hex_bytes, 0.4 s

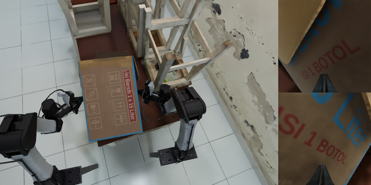R 59 855 369, -86 29 41, 49 30 82, 0. L -270 837 311, 65 27 71, 76 -27 -59, 0. Camera 1065, 7 92 39, 100 -7 0

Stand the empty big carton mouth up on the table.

7F788989579A82B915FFF80B78689A8608236FDFFF
